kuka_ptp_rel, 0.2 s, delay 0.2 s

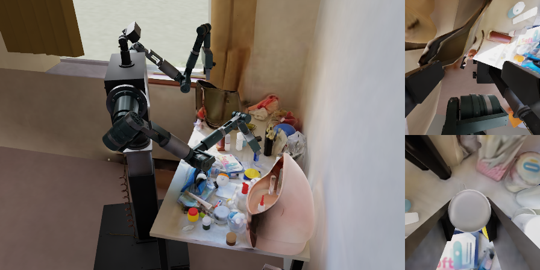R joints -48 100 58 -61 1 75 28, 636 -50 117, 49 6 -87, 12 -99 -1, 30. L joints -137 -88 102 -115 -32 158 -38, 423 404 378, -1 -2 -100, 1 -100 2, 80. Camera 149 -1369 1162, 11 82 -56, 99 -14 0

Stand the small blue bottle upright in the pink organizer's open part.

R: PTP_REL {A1 -2.07, A2 -4.13, A3 0.95, A4 -10.93, A5 -0.31, A6 9.13, A7 4.52}
R: GRIP(26.3)
